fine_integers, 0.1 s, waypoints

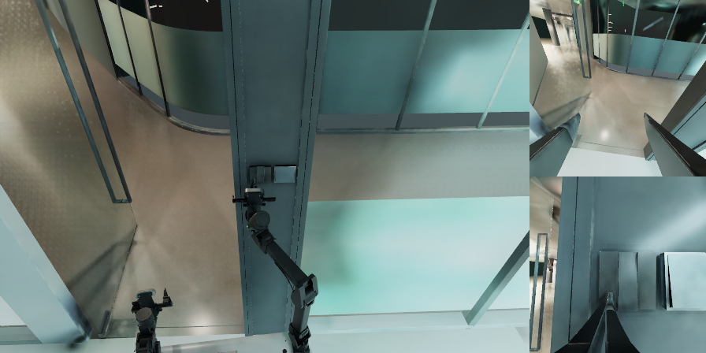R 413 -155 577, 87 -6 48, -7 -100 0, 0. L 244 303 132, 99 -1 -12, 0 -99 11, 88. Camera -656 -70 1510, 76 -9 -64, -12 -99 0
41306,-15509,57680,15623,-524,26515,0,24392,30303,13174,22880,1097,20321,8800

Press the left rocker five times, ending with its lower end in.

40155,-15465,58260,15779,-525,26315,0,24392,30303,13178,22879,1097,20323,8800
